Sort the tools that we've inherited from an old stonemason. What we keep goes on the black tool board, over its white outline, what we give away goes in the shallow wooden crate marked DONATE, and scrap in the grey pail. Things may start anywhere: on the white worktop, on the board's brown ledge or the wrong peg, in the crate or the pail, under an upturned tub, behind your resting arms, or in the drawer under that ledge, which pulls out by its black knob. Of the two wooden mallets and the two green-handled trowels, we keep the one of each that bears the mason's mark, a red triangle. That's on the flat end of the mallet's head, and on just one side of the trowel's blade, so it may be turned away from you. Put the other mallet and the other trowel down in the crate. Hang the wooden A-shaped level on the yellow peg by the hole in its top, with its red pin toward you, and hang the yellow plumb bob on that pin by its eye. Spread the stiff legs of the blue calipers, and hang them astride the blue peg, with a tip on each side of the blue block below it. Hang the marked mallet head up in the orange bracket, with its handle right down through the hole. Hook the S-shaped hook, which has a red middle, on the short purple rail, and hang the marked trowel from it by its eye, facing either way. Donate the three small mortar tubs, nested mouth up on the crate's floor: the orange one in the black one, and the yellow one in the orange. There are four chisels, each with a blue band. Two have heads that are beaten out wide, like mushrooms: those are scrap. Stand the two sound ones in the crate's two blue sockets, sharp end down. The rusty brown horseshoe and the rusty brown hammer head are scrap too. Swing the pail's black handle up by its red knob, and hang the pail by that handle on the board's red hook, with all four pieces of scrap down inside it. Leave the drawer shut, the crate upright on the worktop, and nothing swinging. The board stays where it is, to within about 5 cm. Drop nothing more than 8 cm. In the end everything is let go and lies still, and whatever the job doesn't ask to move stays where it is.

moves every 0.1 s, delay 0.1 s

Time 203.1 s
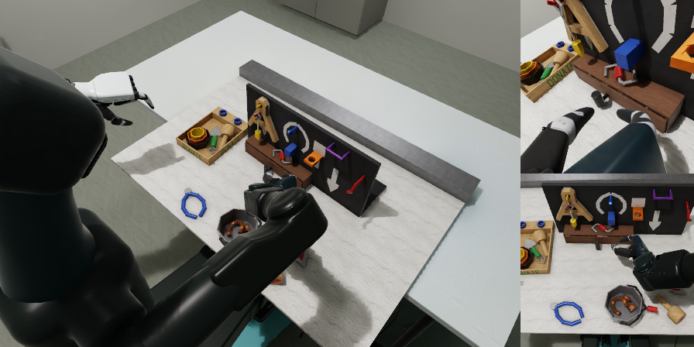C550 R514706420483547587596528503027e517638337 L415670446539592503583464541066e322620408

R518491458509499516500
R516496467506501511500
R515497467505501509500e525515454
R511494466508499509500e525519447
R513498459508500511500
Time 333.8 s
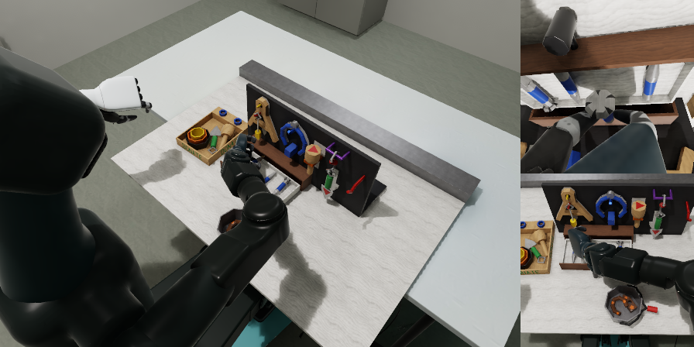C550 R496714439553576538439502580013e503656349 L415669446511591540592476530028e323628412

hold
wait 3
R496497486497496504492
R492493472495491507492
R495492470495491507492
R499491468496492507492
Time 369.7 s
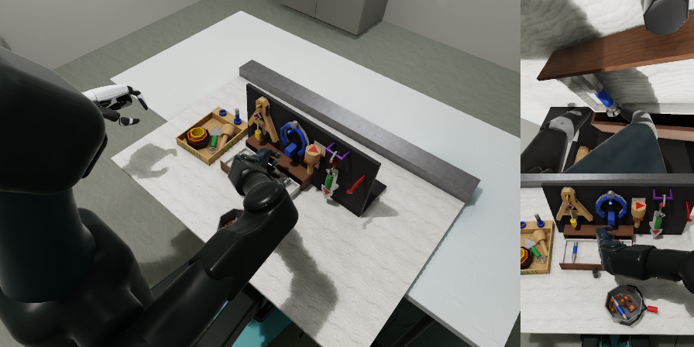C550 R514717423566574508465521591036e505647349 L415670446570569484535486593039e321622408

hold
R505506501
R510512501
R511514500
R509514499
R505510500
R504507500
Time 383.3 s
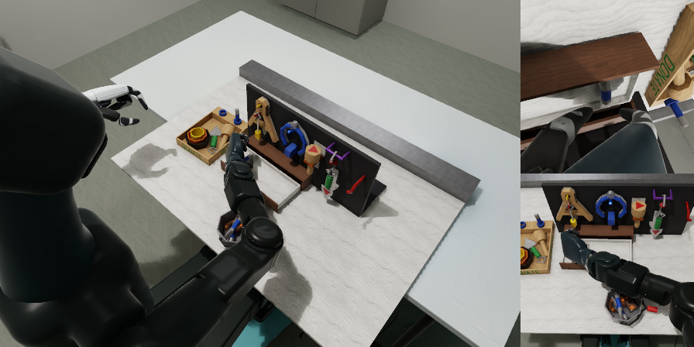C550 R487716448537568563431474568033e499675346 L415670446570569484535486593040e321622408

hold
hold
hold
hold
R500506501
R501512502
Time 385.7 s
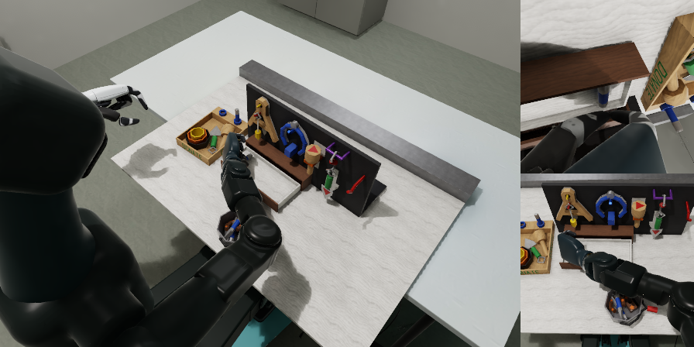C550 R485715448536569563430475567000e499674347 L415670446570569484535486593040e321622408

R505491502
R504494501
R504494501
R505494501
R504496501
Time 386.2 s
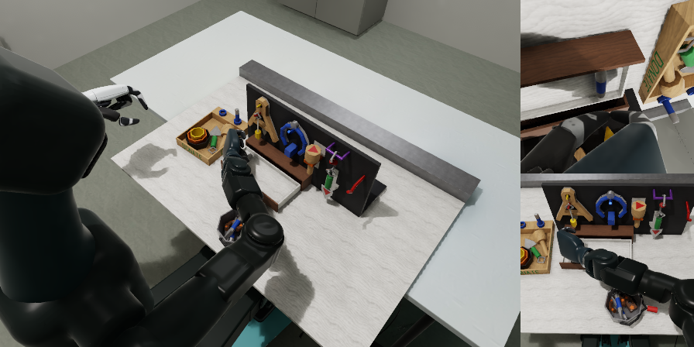C550 R486712449536568563430475567000e500672347 L415670446570569484535486593040e321622408

R502497501
R501497501
R500498501
hold
hold
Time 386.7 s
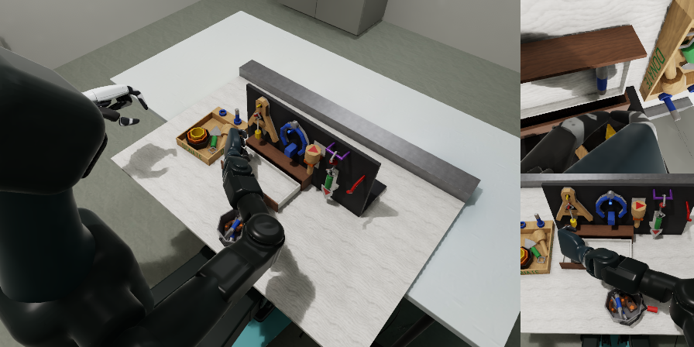C550 R486712449537568564430475567000e500672347 L415670446570569484535486593040e321622408

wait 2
R500502500498497499528
R501504500497495497528
R501505500497493496520
R502505500497493496506
R501505499496493496500
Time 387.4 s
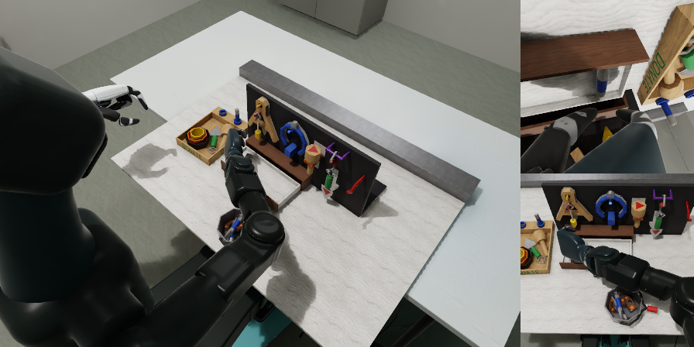C550 R486713449534569564426478563022e500670347 L415670446570569484535486593040e321622408

R501504500496494495500
R500504500496493495500
R500504500497493495500e498486506
R500505500497493495500e497485507
R501502501497493495500
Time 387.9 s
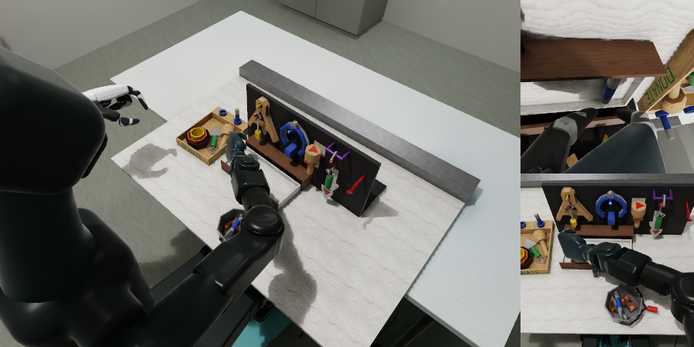C550 R487716448532571563418487556022e500667349 L415670446570569484535486593040e321622408

R501500502497493496500
R499503501496493496500
R499504500496493496500
R498504500496492495500
R498503500498495497500
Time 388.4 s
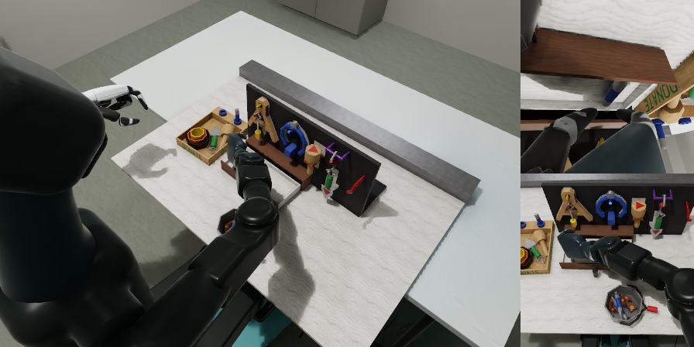C550 R488717448529572563412494547022e498663351 L415670446570569484535486593040e321622408

R498502500
R498502500e498496502
R499502499e498496502
hold
R498499501
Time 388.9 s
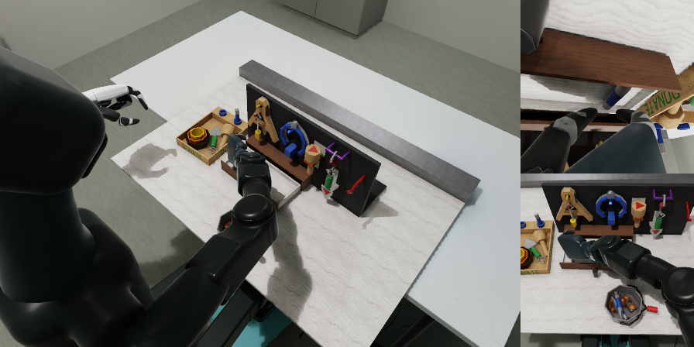C550 R488718448529573562411496545022e497662352 L415670446570569484535486593040e321622408

R498501500
R498501500
hold
hold
hold
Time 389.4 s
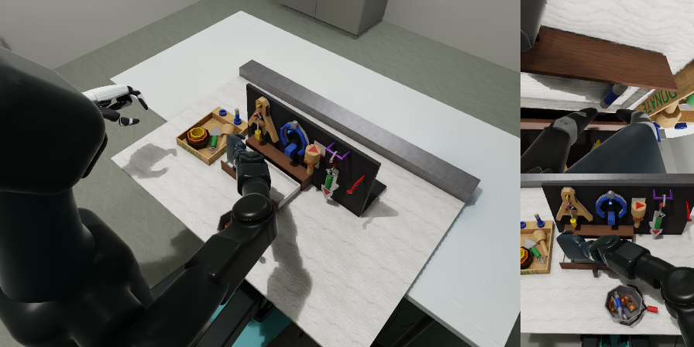C550 R487717448528572563411496545022e497661352 L415670446570569484535486593040e321622408

hold
hold
R501506501500500500507
R501511502500500500507
R501512503500500500505
R499512501
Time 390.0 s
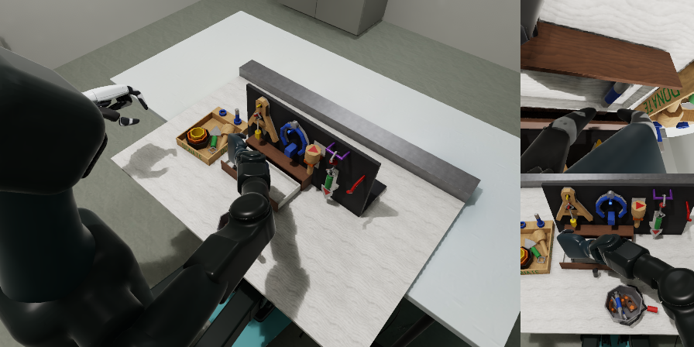C550 R488718449528572563411496545025e495662353 L415670446570569484535486593040e321622408

R498512500
R499512499
R499511499
R499511499
R499510499
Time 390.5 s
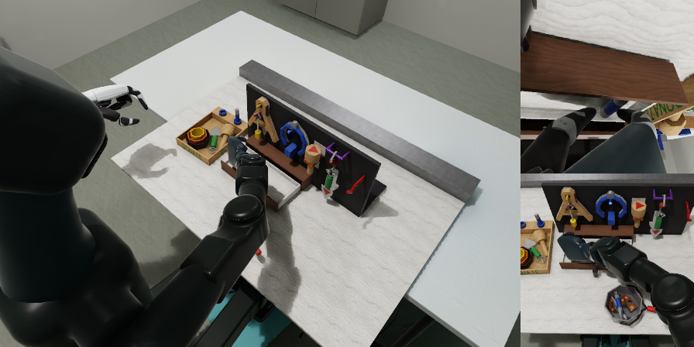C550 R488722450528572563411496544025e492665354 L415670446570569484535486593040e321622408

R499507499
R499505499
R500504499
R499504498
R499504498
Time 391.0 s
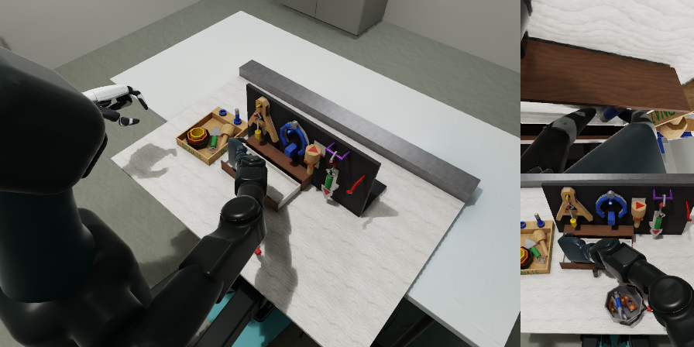C550 R488723450528572563411496545025e490666354 L415670446570569484535486593040e321622408

R500504498
R501503498
R501503498
R500503498
R499503499
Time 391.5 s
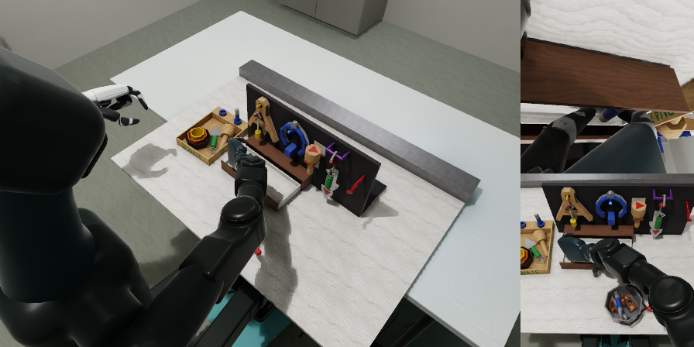C550 R488723450528572564410496544026e491666354 L415670446570569484535486593040e321622408

R499503499
R501503498
R500503498
R500502499e499497502
R499502499e499497502
R501502498
R500502498
R500503498
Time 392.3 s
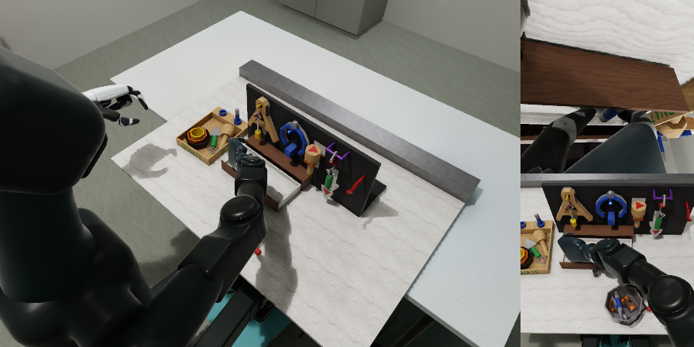C550 R488723450528571564411495545026e491666354 L415670446570569484535486593040e321622408

R500503498499500499472
R499502498499500500472
R498501499499500500489
R498501500499499500489
R498501500499500500489
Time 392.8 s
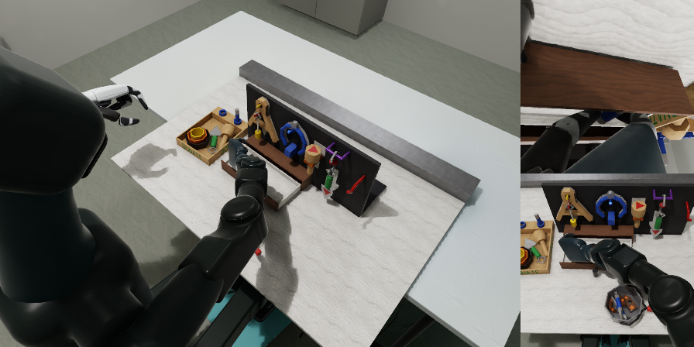C550 R488723450529571564411496545015e491665354 L415670446570569484535486593040e321622408

R499492499
R500482498
R500475496
R503468497
R500466495
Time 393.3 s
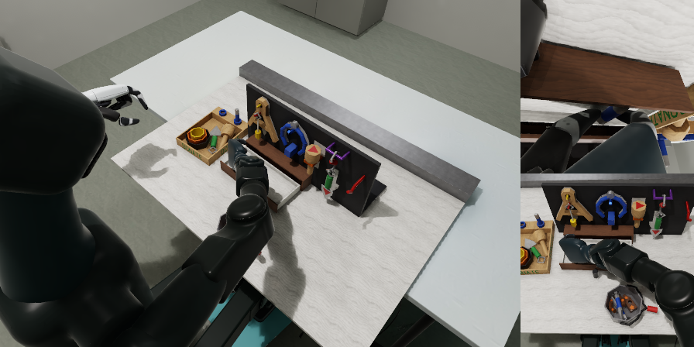C550 R489722447530573561411498546015e495662353 L415670446570569484535486593040e321622408

R499464496
R499472500503498501490
R500480504503499500490e503483501
R503486506e499488502
R504485507503500498490
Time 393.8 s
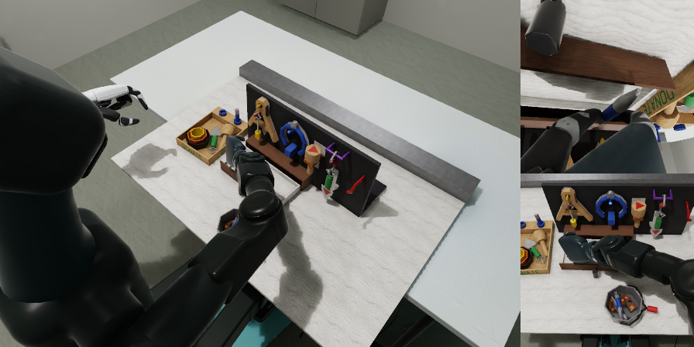C550 R487716444528575560410497545015e501656351 L415670446570569484535486593040e321622408

R501484507504500499490
R501486507503500500490
R502490505
R503494503
R500497501
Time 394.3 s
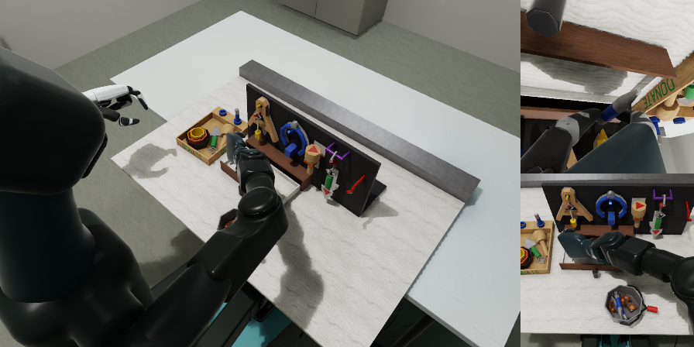C550 R488713446528573562410497544015e501654351 L415670446570569484535486593040e321622408

hold
hold
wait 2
R500497496502502507490 L510504490494502496500
R499494492504504514490 L519507481487504491500
R503493489505506518490 L524508475484506489500
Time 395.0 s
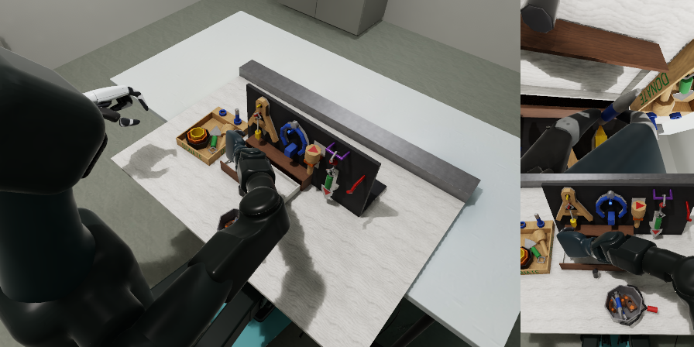C550 R486710446524573564411491545015e503654350 L417671444572567481535490593040e322624409

R507498485504506518490 L524508475484506489500
R507498484504507518490 L524508476484505489500
R506498484503507519490 L524507476483505489500
R505498484503507519490 L523507476483505490500
R505497484503507518490 L522507477483505490500
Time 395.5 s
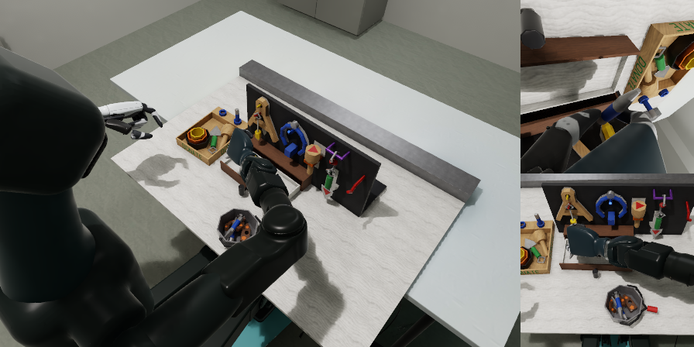C550 R486704441507572569423460550015e512658341 L427675433579545459542509590040e324635414

R504498484503507518490 L521506477483504490500e510522510
R504498484502508518490 L520506478483504490500e511521510
R504498483502508519490 L520506480483504491496
R503498482502507519490 L521505481483503491500
R503498482502507519490 L520505480482503491500
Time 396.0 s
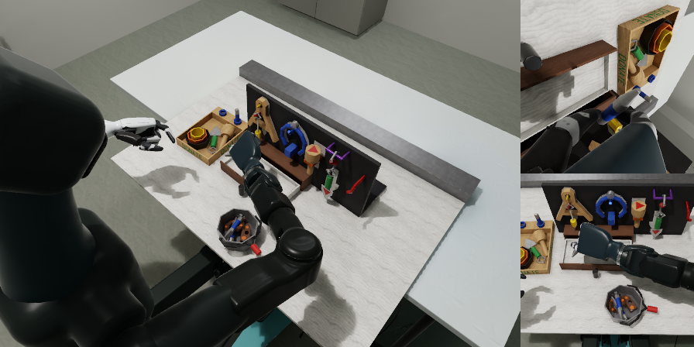C550 R486699435493568573445436554015e519665332 L436678422581518444550527582040e328647418

R503498482501508518490 L519505479482503491500
R502497482500508518490 L518506480482503491500
R501497482501507519490 L518508480481503492500
R502496482501506519490e501531475 L518509480481503493500
R502497481500506519490e498534474 L517508480481503493500
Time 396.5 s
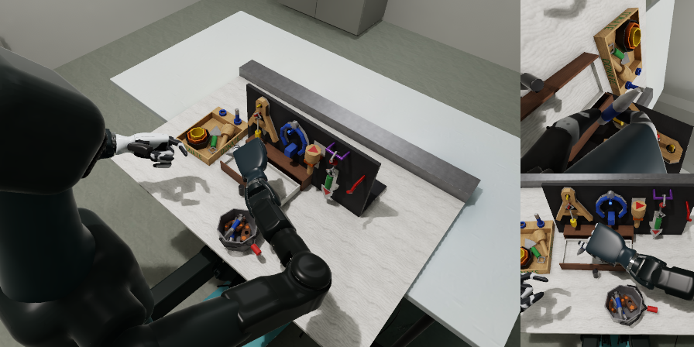C550 R486693428481560577475421556015e522673323 L445680413579489440559542569040e334661420

R500499479499506520490 L517507480481503493500
R498501479499505520490 L517507480481503493500
R499498480499505520490 L517506480481503493500
R500495480499505520490e491531477 L517506480480503494500
R500494479499504520490e488533477 L517506480480503494500
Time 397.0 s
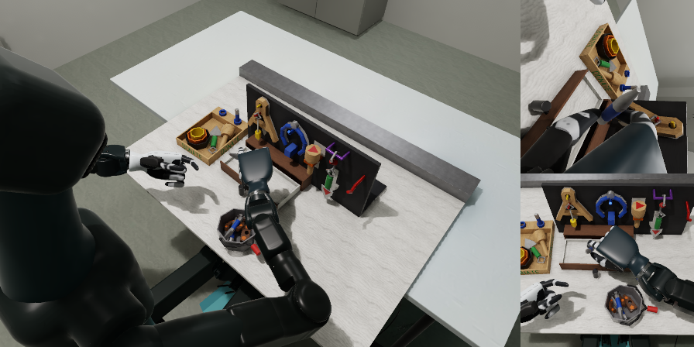C550 R486688420470551580506417555015e521685313 L453682404574462444567554551040e341676418

R498496477499503521490 L517506480481502494500
R495497476499501521490 L517505481481502494500
R497494476499500520490 L517505481480502494500
R499491476500499519490e484527478 L517504481480502494500
R500491475500499519490e481529478 L517504481480502495500
